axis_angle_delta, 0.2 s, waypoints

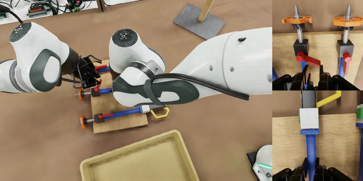R 455 4 47, 1 12 -99, -100 9 0, 18. L 498 91 97, -4 -35 -93, 99 -10 0, 26. Camera 156 3 778, 35 -8 -93, -24 -97 0

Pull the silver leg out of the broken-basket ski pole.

right position: 0.1 0.0 0.0; rotation: -0.02 -0.24 -0.97 0.2; gripper: 0.0
left position: -2.4 6.1 -0.5; rotation: 0.99 -0.11 0.00 8.1; gripper: 2.6
